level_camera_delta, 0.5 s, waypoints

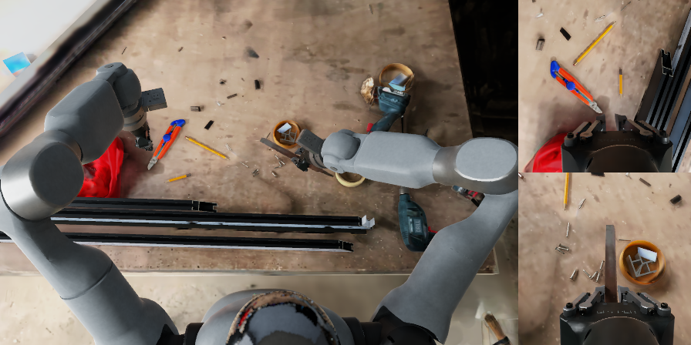R 114 1196 467, -30 90 32, 50 -14 86, 20. L -290 1066 445, 0 100 0, 29 0 -96, 17. Camera 1257, 1 94 33, 100 -1 0

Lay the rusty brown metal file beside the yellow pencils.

R298512508497520506480 L500499500500500500501
